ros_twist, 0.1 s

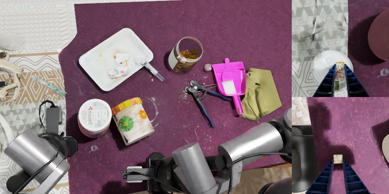R 164 43 15, 1 26 -97, 100 0 1, 20. L 262 310 14, 26 1 -97, 6 -100 0, 18. Camera 156 190 859, 30 -18 -94, -5 -98 17

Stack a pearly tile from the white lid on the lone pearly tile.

right_twist: {linear: {x: 0.000, y: 0.000, z: 0.000}, angular: {x: 0.00, y: 0.00, z: 0.00}}
right_gripper: {position: 0.027}
left_twist: {linear: {x: 0.035, y: 0.017, z: 0.001}, angular: {x: 0.00, y: 0.00, z: 0.00}}
left_gripper: {position: 0.011}
